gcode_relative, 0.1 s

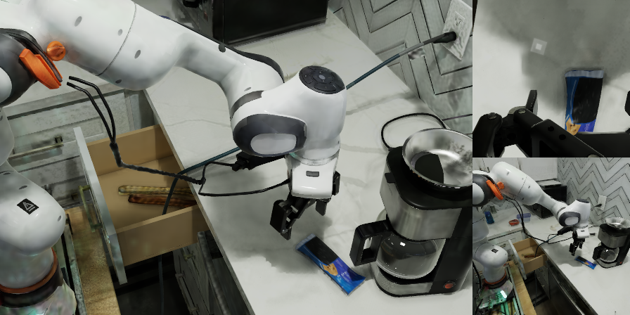R 508 -130 72, 0 1 -100, 94 34 0, 88. Camera 149 -748 940, 24 67 -70, 94 -34 0

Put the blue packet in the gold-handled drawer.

G91 G1 X1.7 Y-2.4 Z0.2 A-0.1 B0.0 C-0.4 S88.2
